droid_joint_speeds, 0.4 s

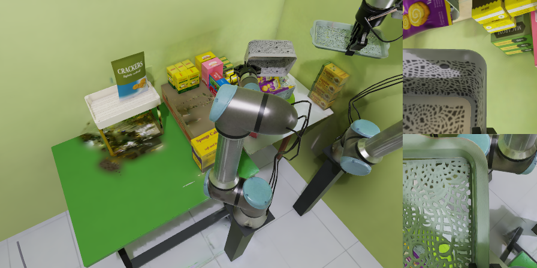R joints 123 -107 55 -40 -97 -10, 138 -97 623, 8 -9 -99, -68 72 -13, 13. L joints 41 -83 131 -212 -75 -5, 535 -11 332, 80 -54 -26, 55 83 -2, 4. Camera -256 701 1144, 52 -30 -80, -50 -87 0

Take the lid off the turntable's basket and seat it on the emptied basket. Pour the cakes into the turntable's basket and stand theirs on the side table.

[0.00, 0.00, 0.00, 0.00, 0.00, 0.00, 1.00, 0.03, -0.03, -0.02, 0.08, -0.07, 0.02, 1.00]
